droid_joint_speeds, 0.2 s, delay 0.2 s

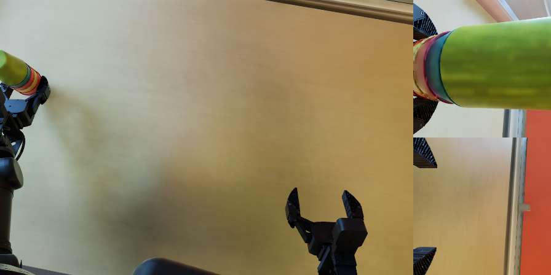R joints 58 -13 -4 -143 -11 25 -1, 271 -233 213, 81 10 -58, 13 -99 0, 105. L joints 4 28 13 -61 25 1 -15, 443 564 75, 85 15 -51, 17 -98 -1, 76. Camera 184 13 1093, 18 3 -98, 17 -98 0

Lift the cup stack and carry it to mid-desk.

[0.00, -0.10, 0.01, 0.00, -0.06, -0.02, -0.06, 0.00, 0.32, 0.00, 0.06, -0.67, 0.08, 0.31, 0.18, 0.45]
